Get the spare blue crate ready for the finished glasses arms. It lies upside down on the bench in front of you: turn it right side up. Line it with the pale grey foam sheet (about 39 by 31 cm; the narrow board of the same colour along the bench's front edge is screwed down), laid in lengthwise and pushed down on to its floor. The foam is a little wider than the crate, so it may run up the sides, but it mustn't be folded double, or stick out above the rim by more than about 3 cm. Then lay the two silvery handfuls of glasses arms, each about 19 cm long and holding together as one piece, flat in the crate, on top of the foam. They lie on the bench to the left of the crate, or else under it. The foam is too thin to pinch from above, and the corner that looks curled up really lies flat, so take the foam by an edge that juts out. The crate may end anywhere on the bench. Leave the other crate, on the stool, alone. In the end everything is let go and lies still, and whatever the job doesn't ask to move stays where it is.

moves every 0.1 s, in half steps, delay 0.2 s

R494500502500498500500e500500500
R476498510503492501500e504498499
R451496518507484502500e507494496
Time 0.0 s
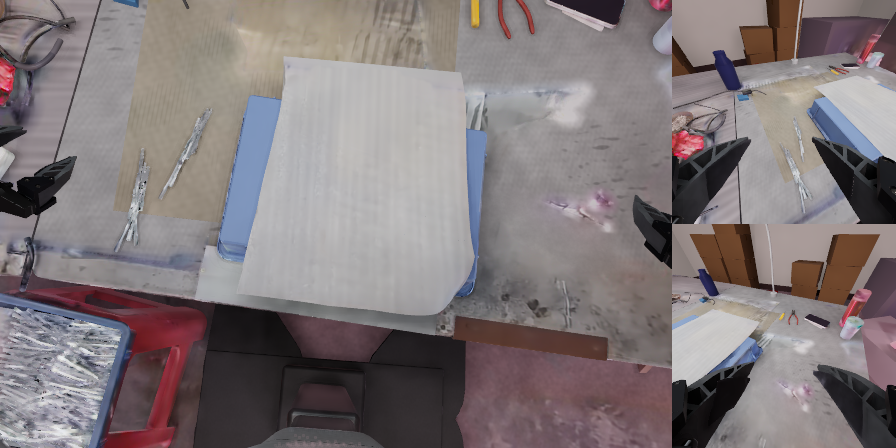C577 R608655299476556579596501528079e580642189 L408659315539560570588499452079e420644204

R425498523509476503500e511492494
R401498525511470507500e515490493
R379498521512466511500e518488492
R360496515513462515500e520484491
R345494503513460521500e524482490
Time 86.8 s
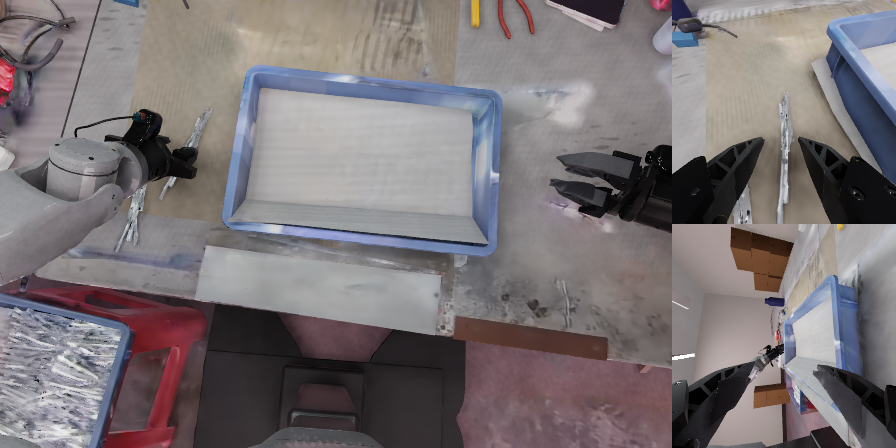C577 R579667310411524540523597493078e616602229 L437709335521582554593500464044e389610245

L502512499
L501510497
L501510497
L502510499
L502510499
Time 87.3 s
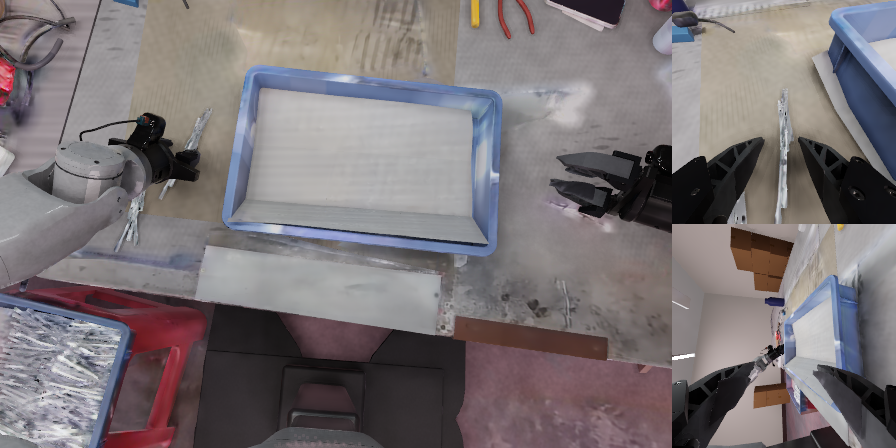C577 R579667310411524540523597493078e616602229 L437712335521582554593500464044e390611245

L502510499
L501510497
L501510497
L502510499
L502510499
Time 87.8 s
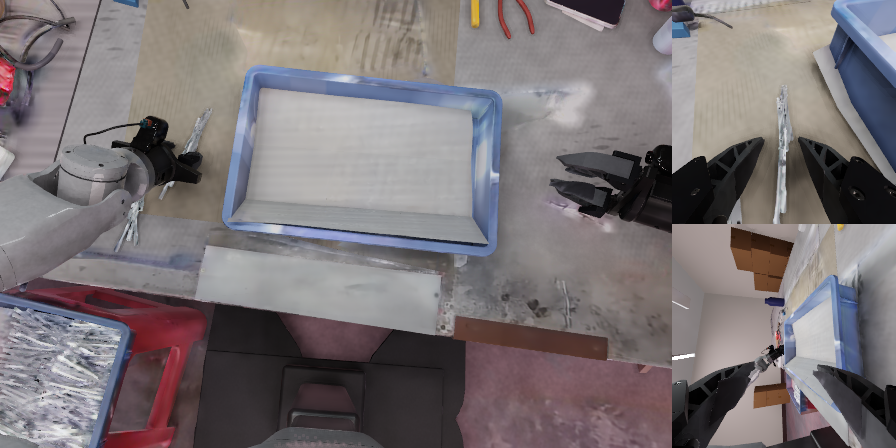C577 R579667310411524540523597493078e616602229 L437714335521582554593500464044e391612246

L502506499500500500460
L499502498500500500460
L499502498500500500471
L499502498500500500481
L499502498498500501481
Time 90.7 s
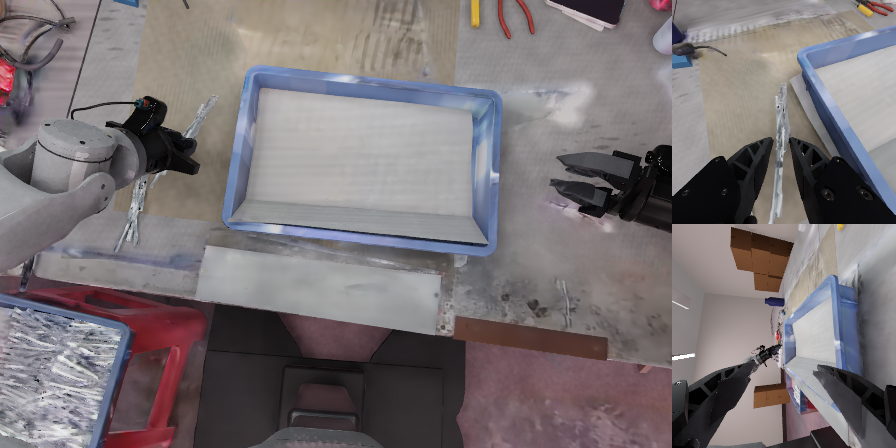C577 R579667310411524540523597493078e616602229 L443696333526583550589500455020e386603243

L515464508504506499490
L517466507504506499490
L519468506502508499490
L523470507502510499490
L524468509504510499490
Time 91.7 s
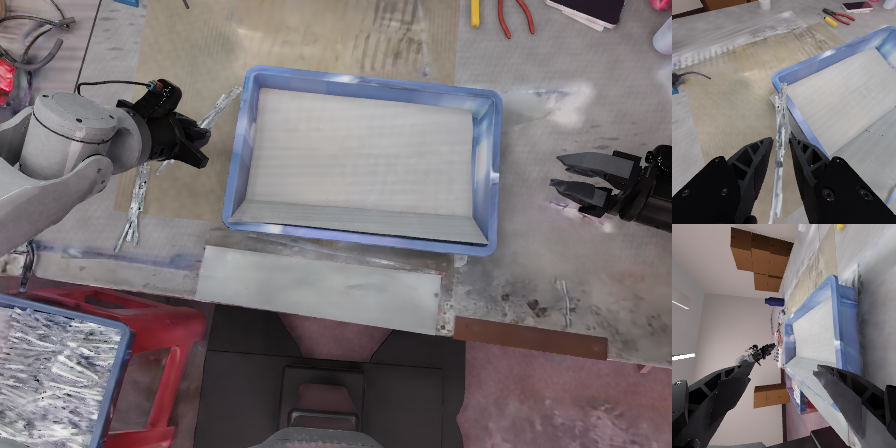C577 R579667310411524540523597493078e616602229 L452685333533583545581499441020e386601245

L523476507504510499490
L529476505502512499490
L531476504502512499490
L531476504504512499490
L528476503504512499490
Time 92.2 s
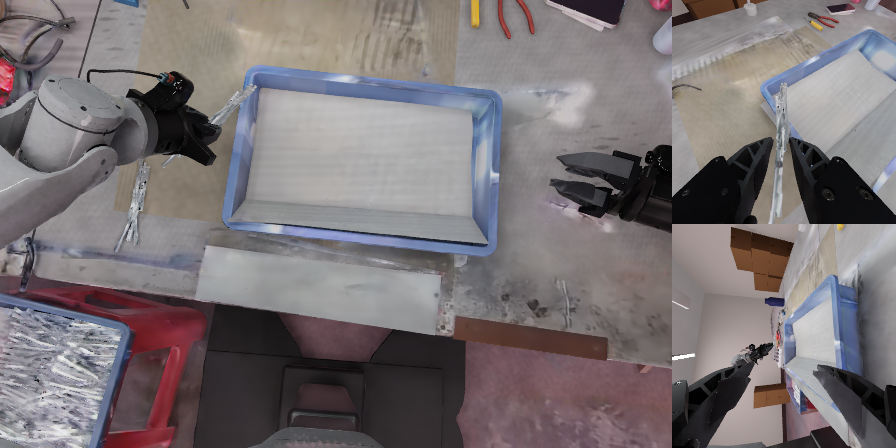C577 R579667310411524540523597493078e616602229 L458680333537583542575499434020e386601246

L530478503502514499490
L525480504502510499490
L525484504504510499490
L528486503504512499490
L532484502502514499490
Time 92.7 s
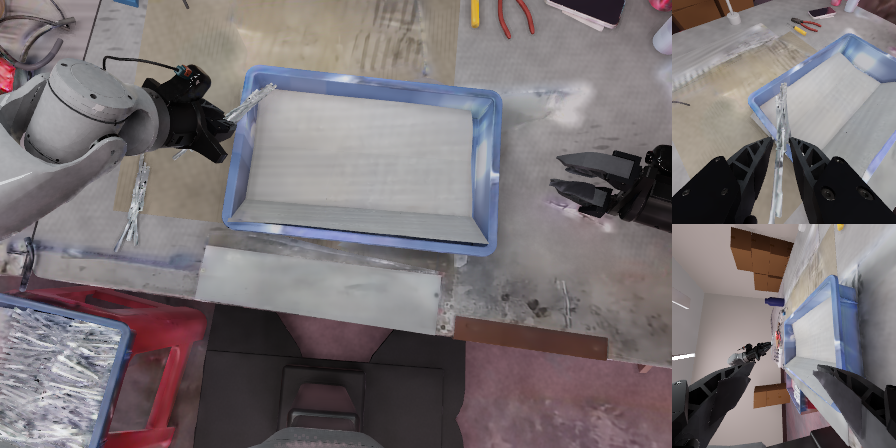C577 R579667310411524540523597493078e616602229 L464677332541582539569500427020e388601249

L528484503502514499490
L529484505502514499490
L528486503502512499490
L529486505504512499490
L530490503502514499490
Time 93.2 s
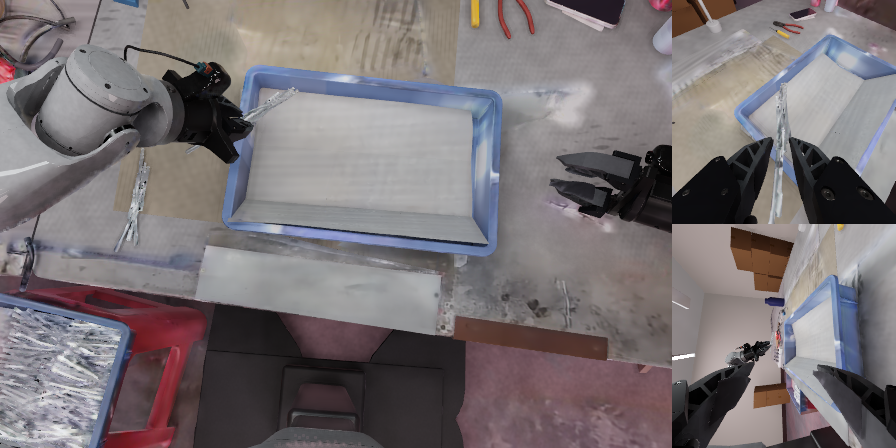C577 R579667310411524540523597493078e616602229 L471675332546582533559499420020e390602253

L530492503502514499490
L531492504502514499490e512490523
L531492504502514499490e512490523
L527490504504512499490
L527492504504512499490
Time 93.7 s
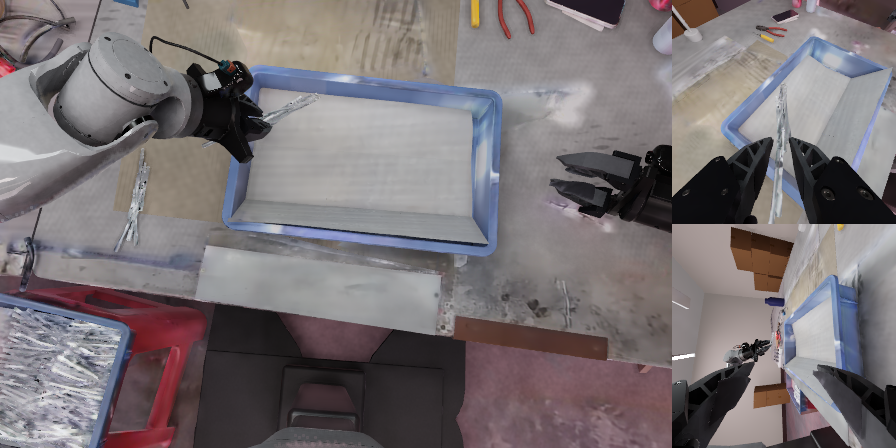C577 R579667310411524540523597493078e616602229 L479674331550583527549499413020e393602258

L530496503502514499490
L533496504502514499490
L531498504502514499490
L530498503501514497490
L527498504501512497490
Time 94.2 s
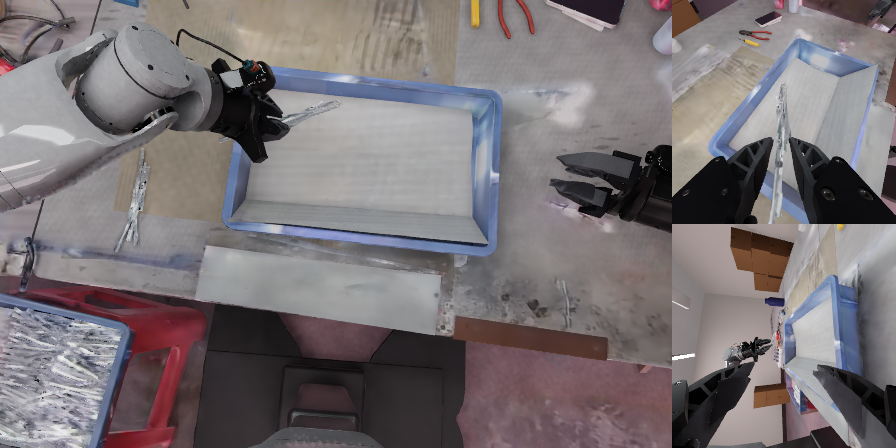C577 R579667310411524540523597493078e616602229 L486675331552583521539499408020e396602262

L527500504504512499490
L528502503504512499490
L530504501502512499490
L528506503502514499490
L530504503502514499490
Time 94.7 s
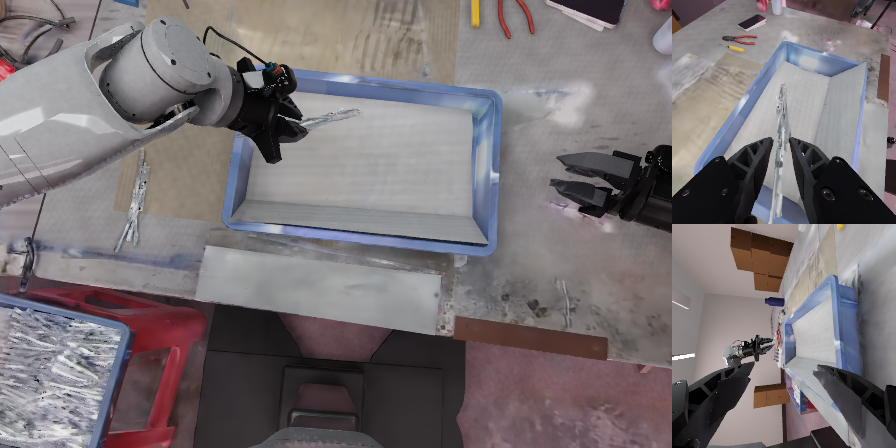C577 R579667310411524540523597493078e616602229 L492676330555582516530499404020e400603266

L528506503502512499490
L518500503502508499490
L516504503502508499490
L522508503502510499490
L525512500502512499490
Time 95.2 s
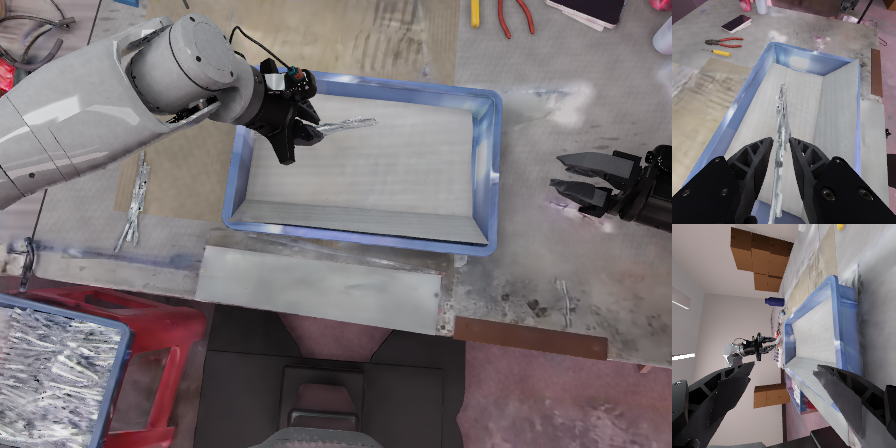C577 R579667310411524540523597493078e616602229 L498679330556582511520499402020e406604271

L524512503502512499490
L524514503502512499490
L526512502502512499490
L524512503502512499490
L516506503501506497490
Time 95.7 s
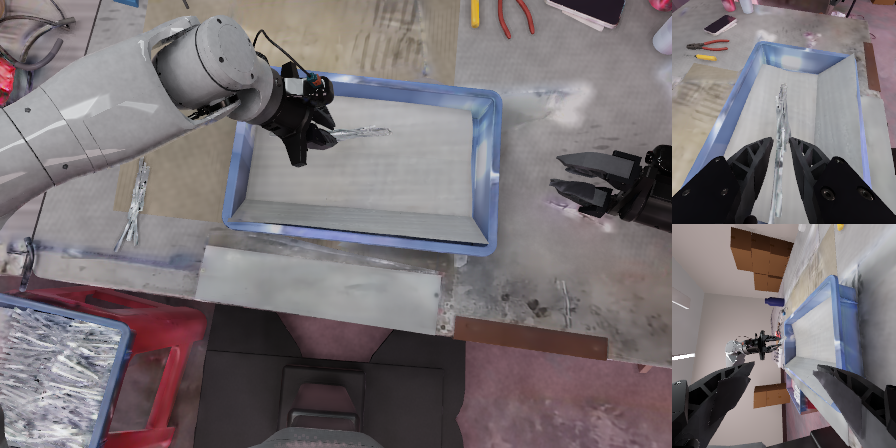C577 R579667310411524540523597493078e616602229 L504683329557582505509499400020e411606275

L511510503502506499490
L515516501502508499490
L519520500502508499490
L517522501501508497490
L518522498499508498490
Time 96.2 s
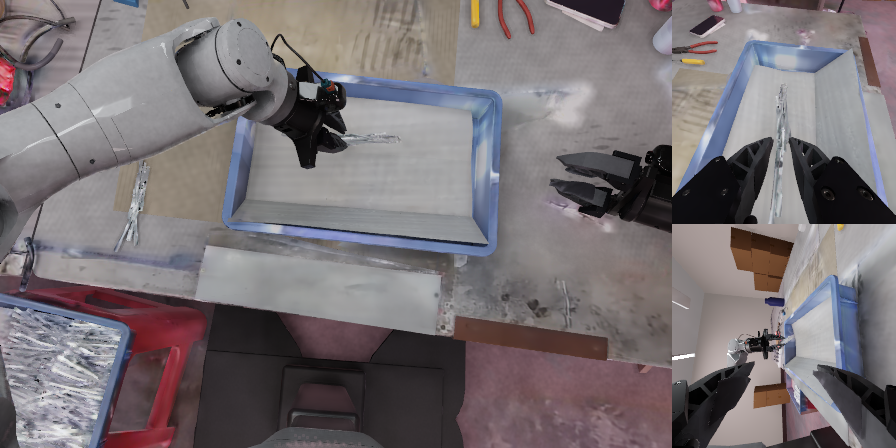C577 R579667310411524540523597493078e616602229 L508688330557582502503500400020e416607277

L516522499500508500490
L519522500502510499490
L515520499502508499490
L512522498500506500490
L511524501
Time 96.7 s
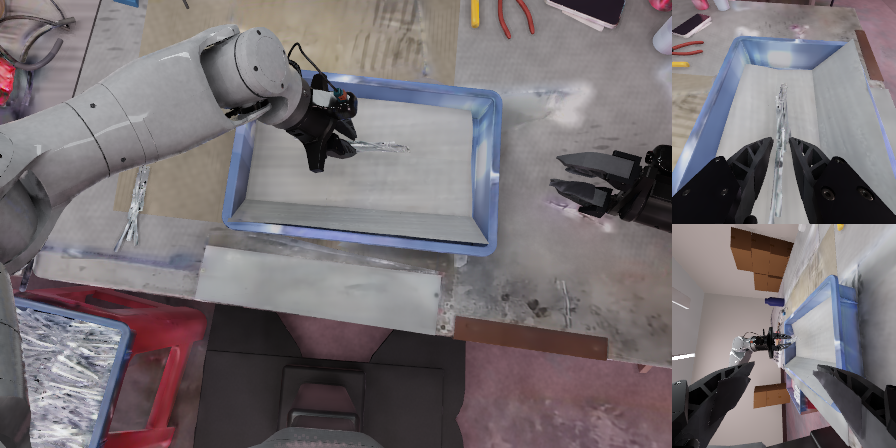C577 R579667310411524540523597493078e616602229 L512694329557582498496500400020e422610279

L511524501500504500490
L508524499502506499490
L508522499
L506520498
L506516500500504500490
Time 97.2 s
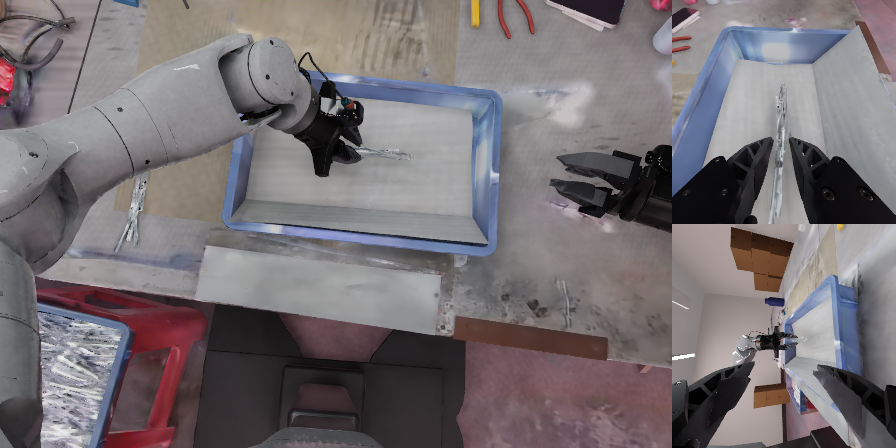C577 R579667310411524540523597493078e616602229 L514700329557582496493500400020e427612280

L507514502
L507512502
L504508501
L504508499501504497490
L504508501
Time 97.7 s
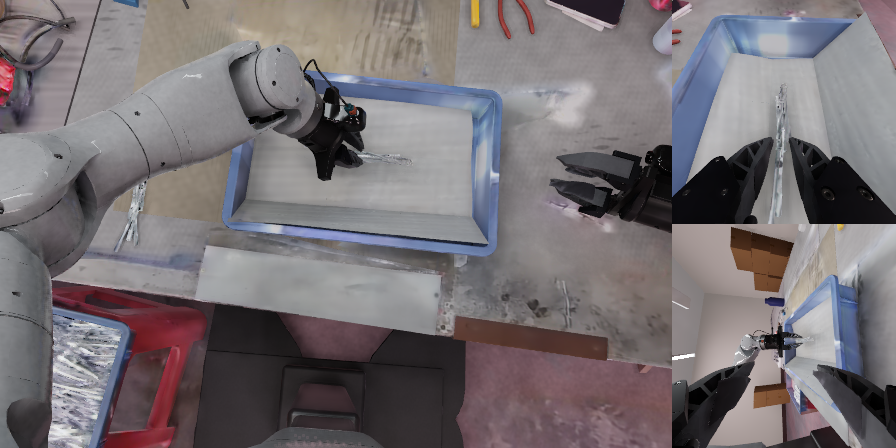C577 R579667310411524540523597493078e616602229 L515704329557582495492499400020e430614280

L502510499
L502508499
L502508499
L504506501
L504506501
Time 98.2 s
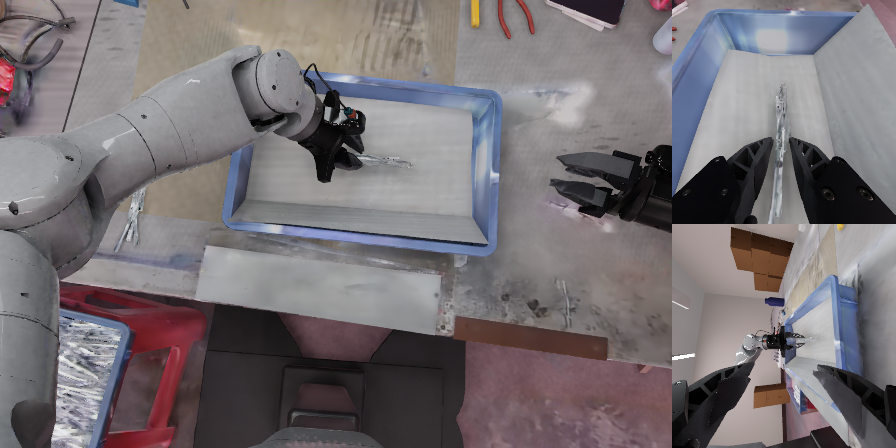C577 R579667310411524540523597493078e616602229 L515707329557582494491500400020e432615280

L503506501
L503508501
L503508501
L504508499
L502506499
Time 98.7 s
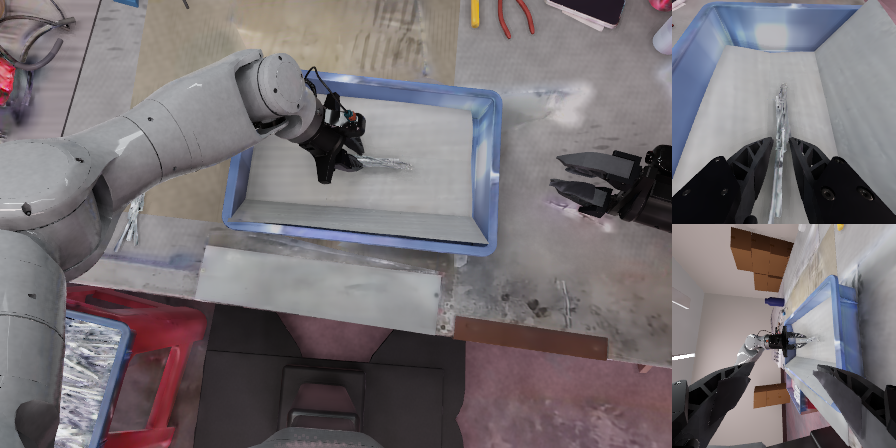C577 R579667310411524540523597493078e616602229 L515709329557582494491500400020e433616280

L504506501
L503502501
hold
hold
hold
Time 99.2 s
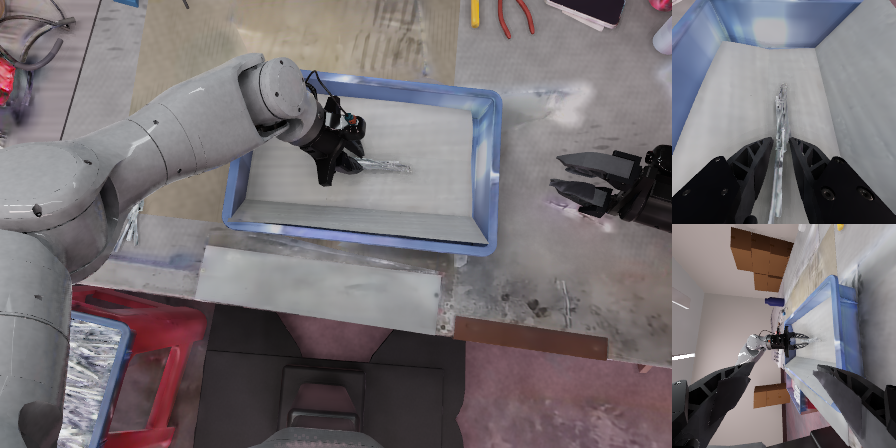C577 R579667310411524540523597493078e616602229 L515711329557582494491500400020e434617280

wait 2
L501502502
L501506502
L501510502
L502510499
L501510497
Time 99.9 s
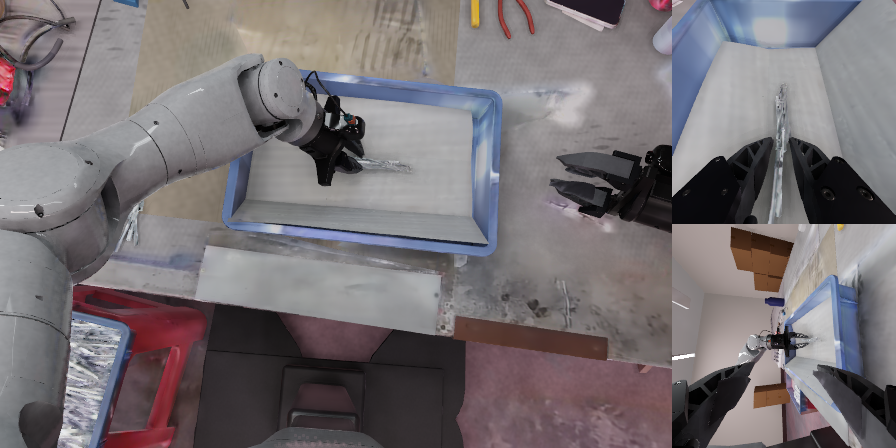C577 R579667310411524540523597493078e616602229 L515711329557582495490500400020e435617280

L501510497
L502508499
L500504500500502500523
L500502500500502500523
L500502500499500503519
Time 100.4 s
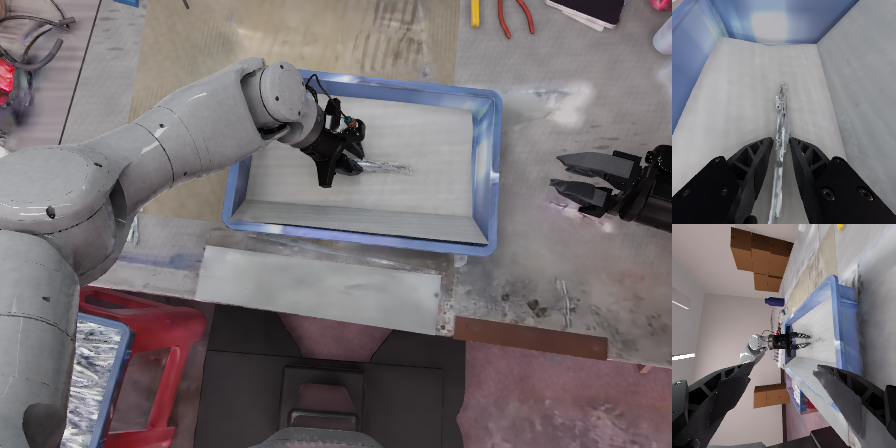C577 R579667310411524540523597493078e616602229 L516713329558582494490500401023e436618279

hold
hold
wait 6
L498498501501496497500e491502497
L493492504499488492500e472502492
L482484510499476484500e450504483
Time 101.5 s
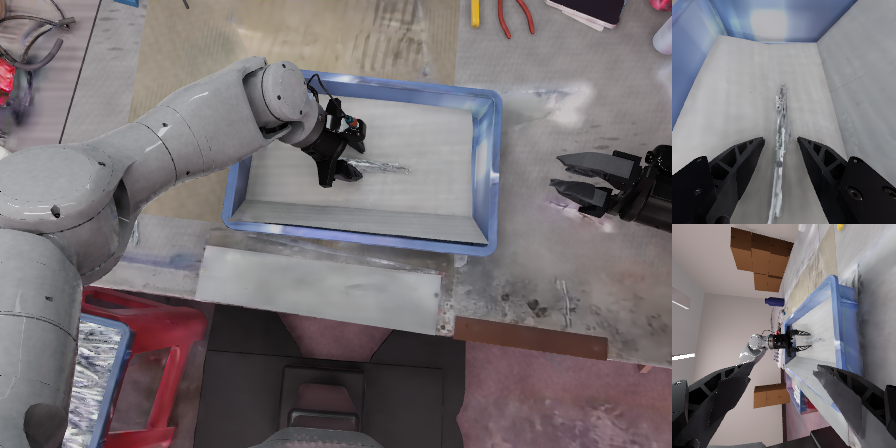C577 R579667310411524540523597493078e616602229 L516713330557582495490500400042e434618278

L468474519499462479500e425504472
L451462523496452476500e409500461
L433450527496446476500e399494451
L408442528497442480500e393486439
L391436521496440482500e392474428
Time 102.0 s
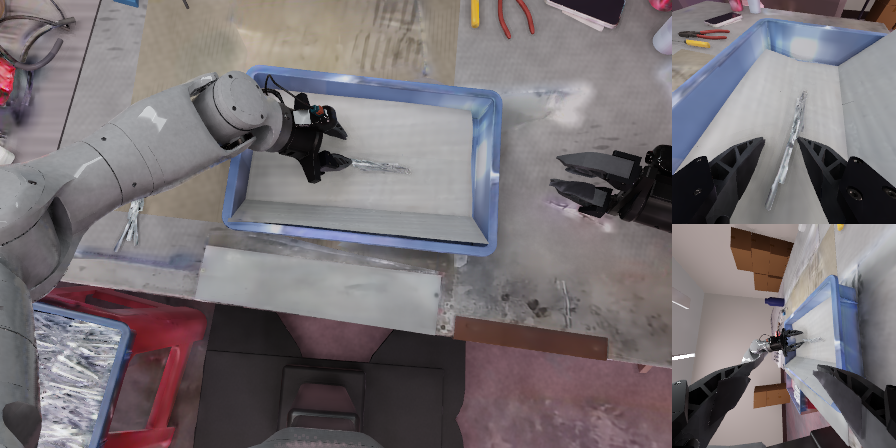C577 R579667310411524540523597493078e616602229 L505705336569571517527497404042e417617271

L380432513496440487500e396464423
L375432497494444494500e406454420
L379434483492448496500e418446420
L389438471494456500500e432442423
L403448463493464504500e446444432
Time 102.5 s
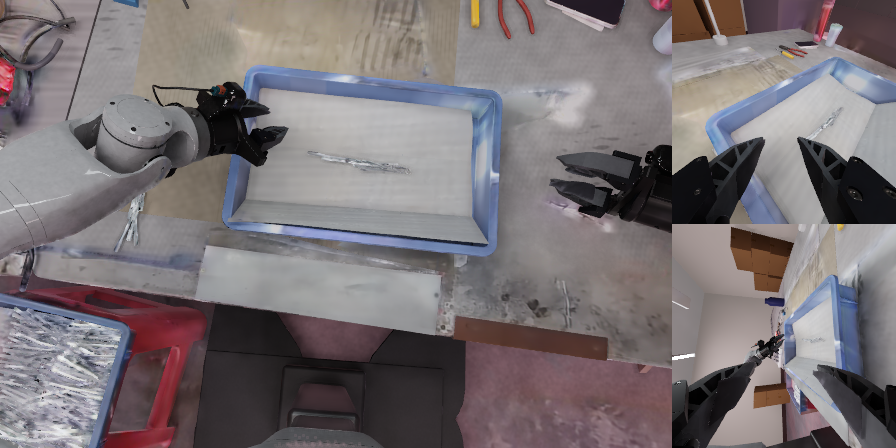C577 R579667310411524540523597493078e616602229 L476691340559566547569489428042e395609255

L424456462494472506500e460448444
L447468467494480506500e473460458
L472480478497488503500e485476475
L490490489e494488487
L496496495
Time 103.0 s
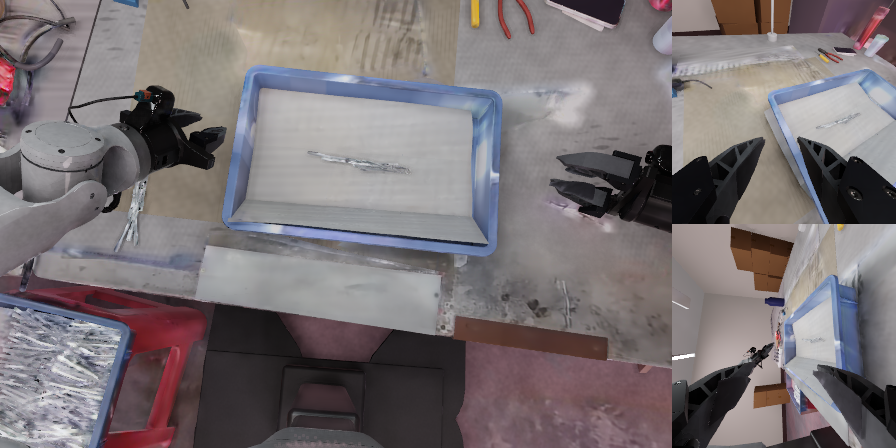C577 R579667310411524540523597493078e616602229 L455680332541571557587489451042e383597241

hold
hold
hold
hold
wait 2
L482518497498494501500e499502496
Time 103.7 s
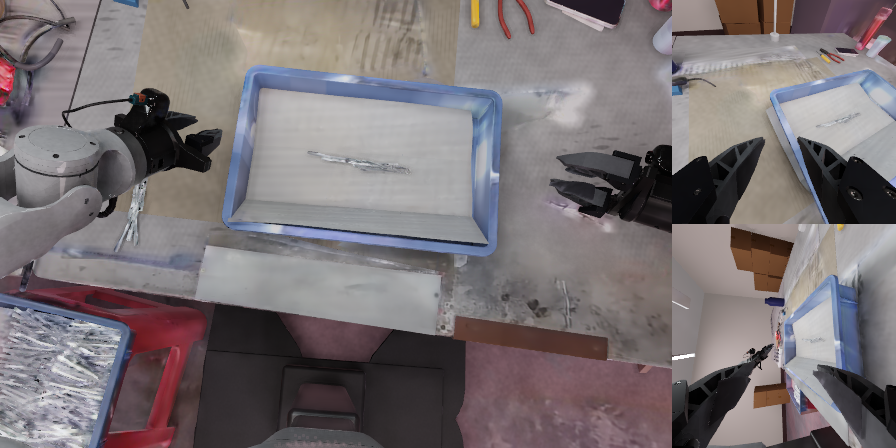C577 R579667310411524540523597493078e616602229 L455679331541571557587489452042e382596239

L431566483491474505500e498506488
L368618458485454513500e497508478
L329640424482446521500e495506472
L332628406480450523500e495504472
L384586423487466517500e496502482
L452536463494486506500e499502492
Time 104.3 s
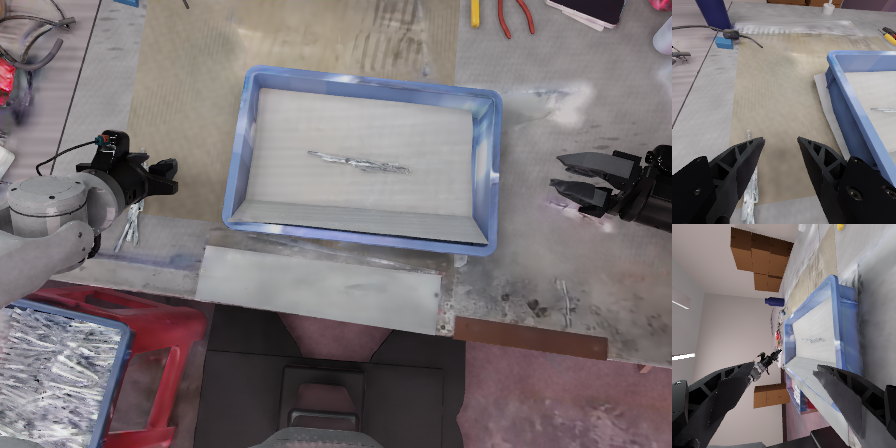C577 R579667310411524540523597493078e616602229 L423704319509580559599497488042e382598235

L491510491
hold
hold
hold
hold
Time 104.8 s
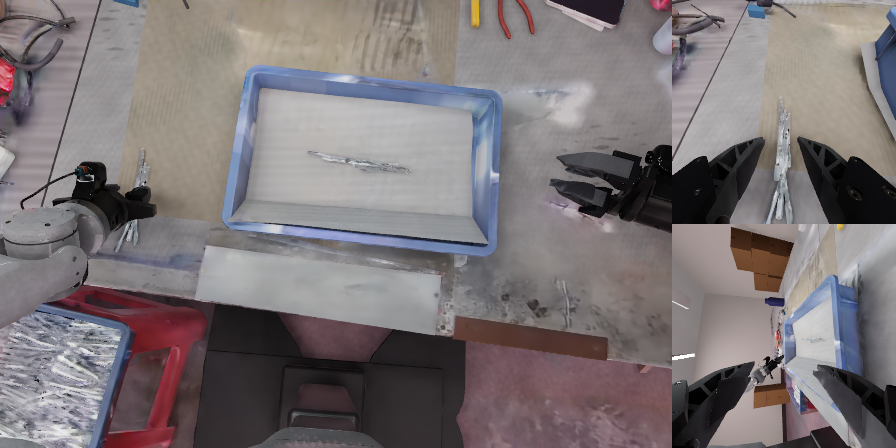C577 R579667310411524540523597493078e616602229 L417709315504582557600500494042e381598233

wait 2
L500506500
L500510500
L500512500
L502512499
L501512497500498500500
L499510498
L497510499
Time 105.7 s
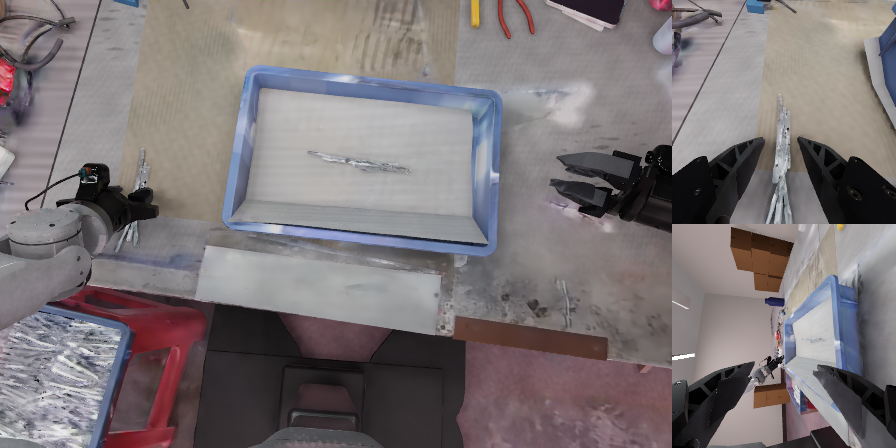C577 R579667310411524540523597493078e616602229 L418711315504582557600499495042e382600234

L499510498
L501510497
L499510498
L500510500501498502500
L500510500
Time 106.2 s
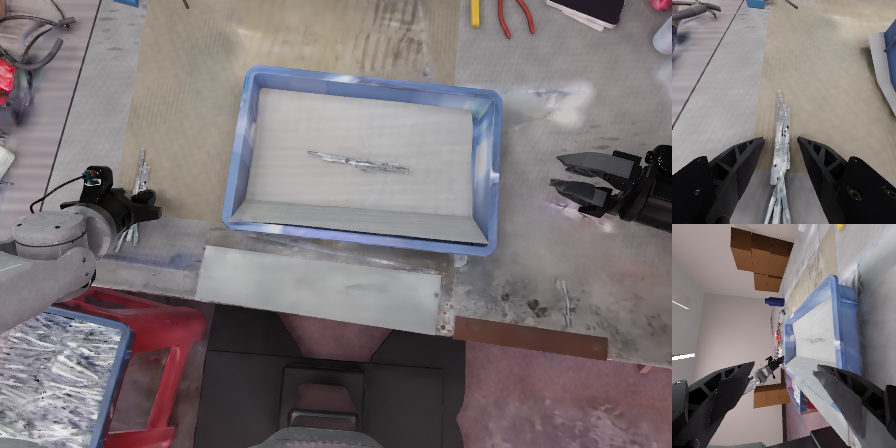C577 R579667310411524540523597493078e616602229 L417713315503582557600499496042e383602234

L502510499
L497510499
L499506498500500500460
L499502498500500500460
L499502498500500500473
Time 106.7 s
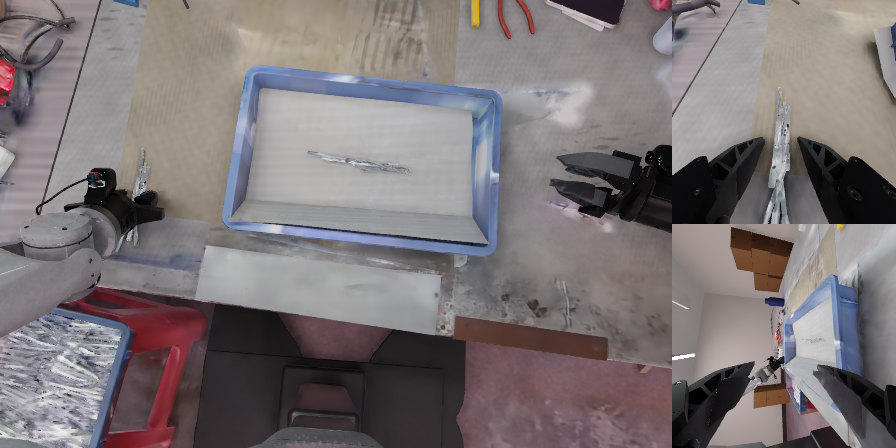C577 R579667310411524540523597493078e616602229 L418715315502582557600500497028e383603235

L499502498500500500483
L499502498500500500482
L499502498500500500482
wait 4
L528482516501508496490e499498504
L604426554508530485490e500490513
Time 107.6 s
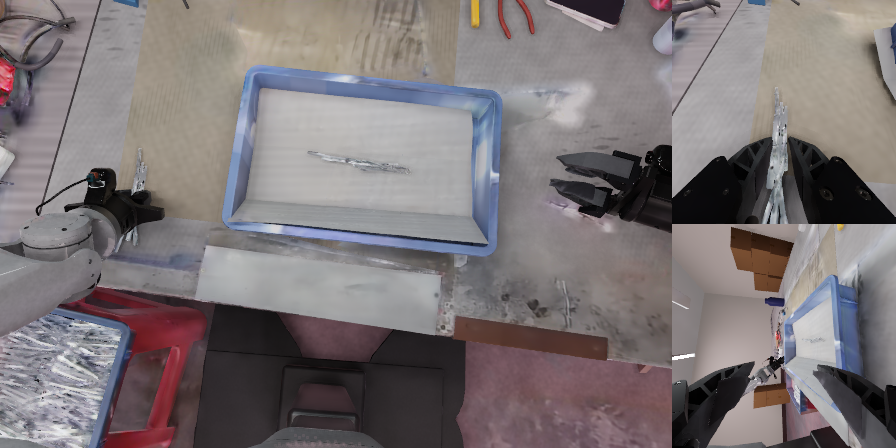C577 R579667310411524540523597493078e616602229 L418715315502582558600499497019e383603235

L687348592517556475490e499480523
L721284595523570473490e499472530
L631352558516542486490e500480519
L611356529516542492490e499480515
L618348499513552496490e499476515
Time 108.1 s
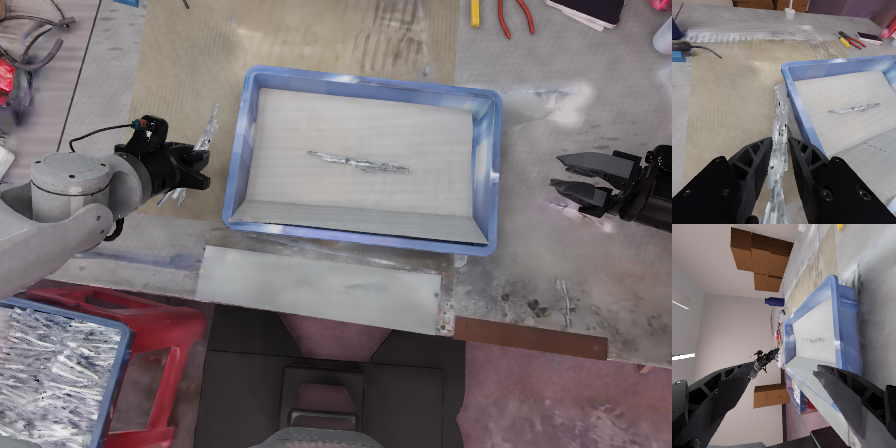C577 R579667310411524540523597493078e616602229 L455685329538573556589486457019e383599239

L599358505517540494490e498480513
L534436506510516499490e499490504
L506480504
L497490505
L497490505
